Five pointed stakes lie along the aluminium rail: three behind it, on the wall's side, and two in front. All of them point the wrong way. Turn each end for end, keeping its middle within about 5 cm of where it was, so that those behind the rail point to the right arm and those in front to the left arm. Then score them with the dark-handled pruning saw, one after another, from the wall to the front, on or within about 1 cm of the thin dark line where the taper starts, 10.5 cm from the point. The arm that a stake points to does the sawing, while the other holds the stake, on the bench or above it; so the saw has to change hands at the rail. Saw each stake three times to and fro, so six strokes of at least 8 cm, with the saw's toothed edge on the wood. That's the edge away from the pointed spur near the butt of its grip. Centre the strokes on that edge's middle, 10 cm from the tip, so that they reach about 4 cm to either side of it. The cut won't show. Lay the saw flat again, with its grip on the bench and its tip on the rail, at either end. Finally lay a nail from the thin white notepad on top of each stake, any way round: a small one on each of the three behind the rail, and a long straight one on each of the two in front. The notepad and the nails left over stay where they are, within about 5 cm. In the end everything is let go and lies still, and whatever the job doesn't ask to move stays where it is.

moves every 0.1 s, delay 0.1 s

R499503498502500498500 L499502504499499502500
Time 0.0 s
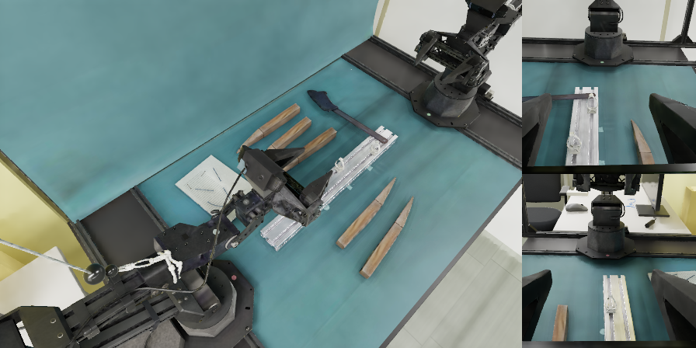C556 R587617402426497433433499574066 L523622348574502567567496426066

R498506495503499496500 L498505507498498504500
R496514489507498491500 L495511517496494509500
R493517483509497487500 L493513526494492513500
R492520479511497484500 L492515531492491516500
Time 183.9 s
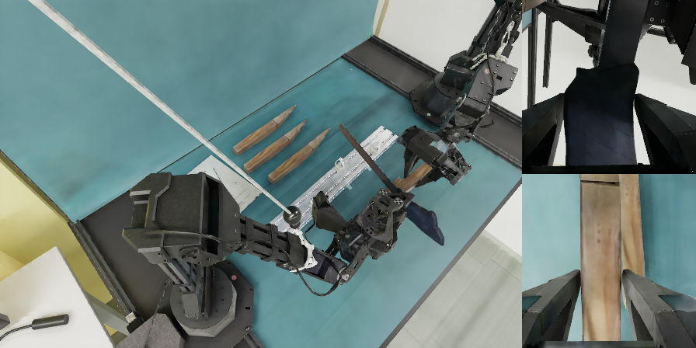C556 R584666360475595481439500579027 L568643338576508565493402520045

R496518460498495502490 L466512524
R496516465498496502490 L470513521500499503490
R497523475498497502490 L476512516500499503490
R497530483 L482513512499500503490
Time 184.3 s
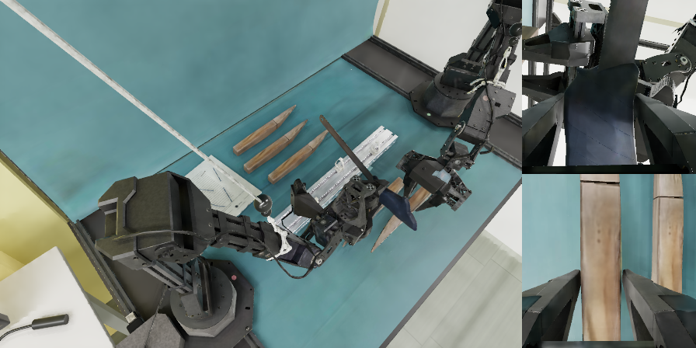C556 R583673349475594478435500576027 L558643345575508565493402520045

R497531489 L487512509499500503490
R498528494 L490512507499499503490
R500525498 L494513504498499503490
R500521500 L496512503498499503490
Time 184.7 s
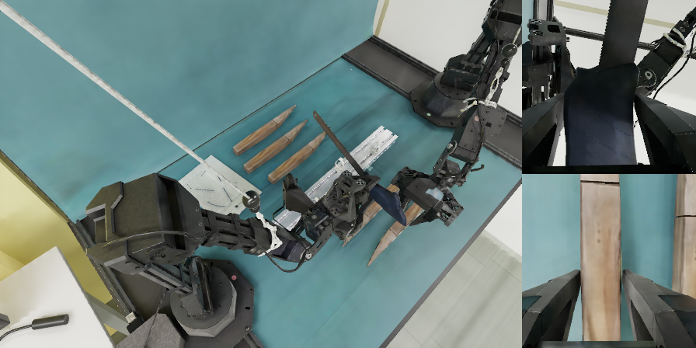C556 R582682345474594477434500575027 L555643347576507565493402519045

R501518501 L496512503498499503490
R501515501 L496512503498499502490
R501513500 L496512503499499502490
R501509500 L497510503
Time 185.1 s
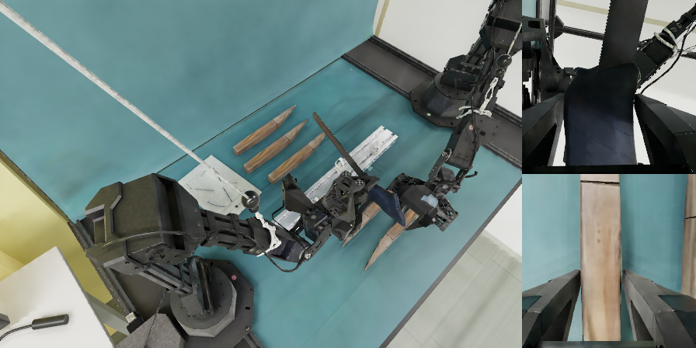C556 R582688345474594477434500575027 L555644347576509564494402520045

R501508501 L498506502
R500508501 L499503501
R501510501 L499502500
R501510501
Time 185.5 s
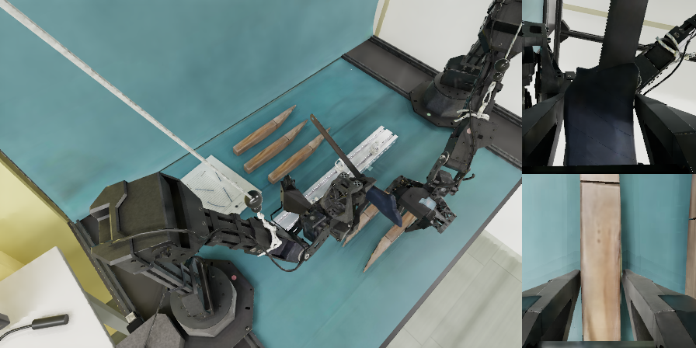C556 R582690345474594477434500575027 L554646348575510565495402520045

R501508501
R501504501
R501503501
R500503501
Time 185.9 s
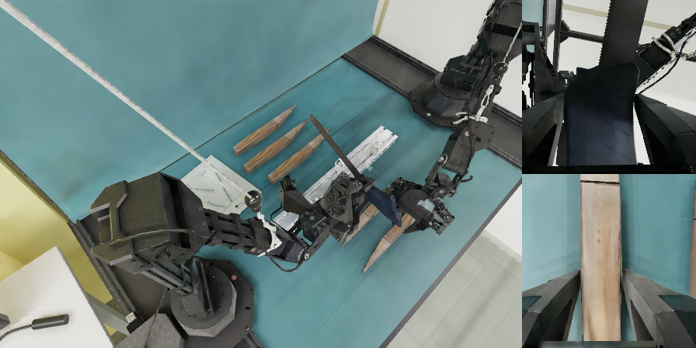C556 R582692345474594477434500575027 L554646348575510565495402520045

R501503501
R501503501
R501502501
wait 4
R500500500500500500539
R500500500500500500539
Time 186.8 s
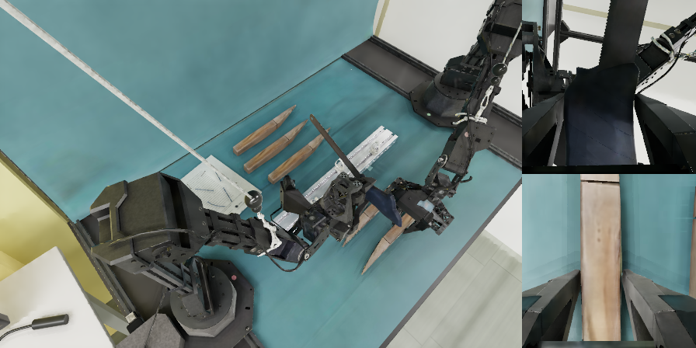C556 R582692345474594477434500575030 L554646348575510565495402520045

R500500500500500500533
R500499499500500500513
hold
hold
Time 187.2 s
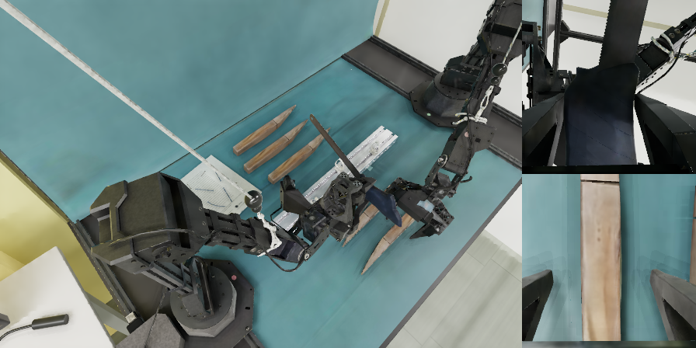C556 R582692345474594477434500575065 L554646348575510565495402520045

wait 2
R500495500
R501490501
R502478501
R503466501497501500500
